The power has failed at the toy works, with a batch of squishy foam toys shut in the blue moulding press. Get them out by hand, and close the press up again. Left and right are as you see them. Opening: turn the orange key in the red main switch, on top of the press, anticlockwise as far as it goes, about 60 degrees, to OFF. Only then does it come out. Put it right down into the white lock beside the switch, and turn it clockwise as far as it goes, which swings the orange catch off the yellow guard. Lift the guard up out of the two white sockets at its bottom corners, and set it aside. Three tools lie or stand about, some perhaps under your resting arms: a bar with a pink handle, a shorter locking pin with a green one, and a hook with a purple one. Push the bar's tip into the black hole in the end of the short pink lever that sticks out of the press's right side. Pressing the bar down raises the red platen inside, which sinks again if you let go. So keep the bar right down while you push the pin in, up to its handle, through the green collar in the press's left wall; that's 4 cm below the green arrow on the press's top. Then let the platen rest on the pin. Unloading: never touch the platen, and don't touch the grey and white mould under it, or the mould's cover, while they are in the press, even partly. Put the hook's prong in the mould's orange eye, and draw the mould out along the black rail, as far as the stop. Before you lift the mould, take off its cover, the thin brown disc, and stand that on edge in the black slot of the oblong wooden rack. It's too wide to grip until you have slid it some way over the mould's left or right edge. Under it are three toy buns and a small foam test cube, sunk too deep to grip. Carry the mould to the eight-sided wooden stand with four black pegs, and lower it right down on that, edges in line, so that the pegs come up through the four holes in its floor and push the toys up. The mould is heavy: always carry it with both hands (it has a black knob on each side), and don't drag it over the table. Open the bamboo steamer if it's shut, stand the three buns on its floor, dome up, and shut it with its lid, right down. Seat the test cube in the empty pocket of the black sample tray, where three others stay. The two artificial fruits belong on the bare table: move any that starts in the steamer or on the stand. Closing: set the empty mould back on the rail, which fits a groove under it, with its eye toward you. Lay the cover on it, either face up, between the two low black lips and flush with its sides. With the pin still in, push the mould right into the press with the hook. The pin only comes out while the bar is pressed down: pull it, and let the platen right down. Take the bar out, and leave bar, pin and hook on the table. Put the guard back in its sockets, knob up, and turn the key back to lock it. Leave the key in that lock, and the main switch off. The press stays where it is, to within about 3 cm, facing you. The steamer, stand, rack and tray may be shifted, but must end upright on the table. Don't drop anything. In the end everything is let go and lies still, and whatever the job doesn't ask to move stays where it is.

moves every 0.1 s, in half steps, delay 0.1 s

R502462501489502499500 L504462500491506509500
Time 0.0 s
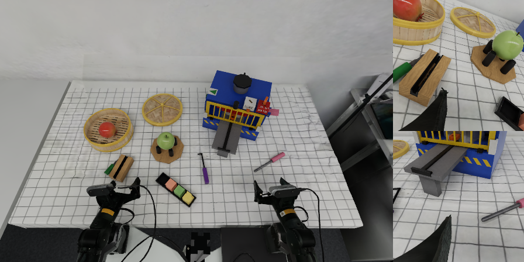C557 R576695318487537592599503512100 L437698319514539591594467500100

R504424500479502496500 L510422498484514519500
R511382508471504496500 L512380506476522528500
R517364515465508493500 L514362512472526533500
R525364526461512493500 L511364522467528537500
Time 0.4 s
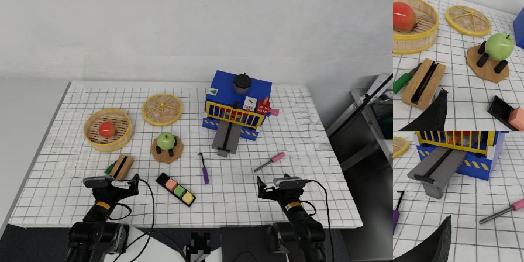C557 R577678319489550586599504510100 L438680319516550585597478494100

R529372531457512491500 L509370530466528539500
R531398532461514493500 L507396531469524533500
R530422529467514494500 L505416530472522528500
R522458518479510496500 L504456518482514518500
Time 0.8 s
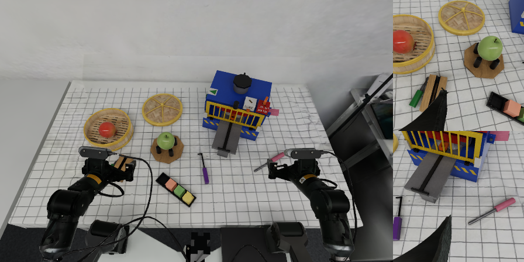C557 R581656325497568574600501503100 L439658325515567572598497482100

R514484507488506498500 L504484509489508508500
R508498502494502499500 L504500502
R504500502 L504502502
L503500504
